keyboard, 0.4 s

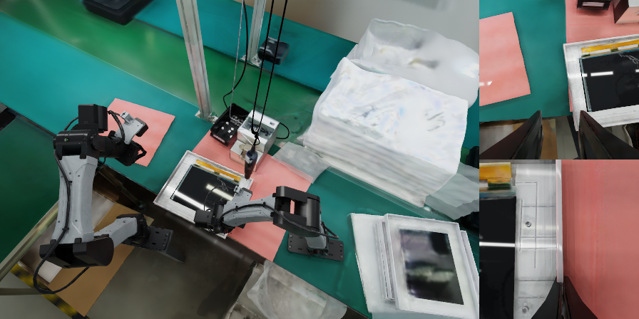R 15 956 282, 24 82 52, 90 0 -43, 3. L -308 713 397, 27 87 42, 83 1 -55, 34. Camera 974, 2 89 46, 100 -2 0

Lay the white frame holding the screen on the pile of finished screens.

R> d2 r11 w1 i1 j2 x3
